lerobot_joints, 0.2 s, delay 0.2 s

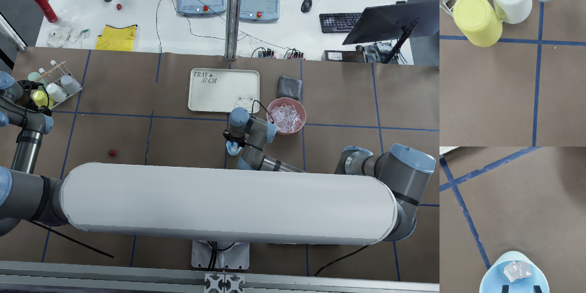R joints 29 -45 90 -96 110 92, 431 -51 96, 0 0 -100, -41 -91 0, 29. L joints -91 -86 -95 -86 -136 0, 457 840 230, -4 1 -100, 6 -100 -1, 88. Camera -173 14 1633, 36 1 -93, 4 -100 1
{"right_j1.pos": 29.4, "right_j2.pos": -45.1, "right_j3.pos": 90.4, "right_j4.pos": -95.5, "right_j5.pos": 109.5, "right_j6.pos": 92.3, "right_grip.pos": 33, "left_j1.pos": -91.0, "left_j2.pos": -86.2, "left_j3.pos": -95.1, "left_j4.pos": -85.7, "left_j5.pos": -135.5, "left_j6.pos": -0.3, "left_grip.pos": 100}

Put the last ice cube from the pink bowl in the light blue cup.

{"right_j1.pos": 32.0, "right_j2.pos": -44.8, "right_j3.pos": 94.8, "right_j4.pos": -100.9, "right_j5.pos": 111.2, "right_j6.pos": 90.1, "right_grip.pos": 43, "left_j1.pos": -91.0, "left_j2.pos": -86.2, "left_j3.pos": -95.1, "left_j4.pos": -85.7, "left_j5.pos": -135.5, "left_j6.pos": -0.3, "left_grip.pos": 100}
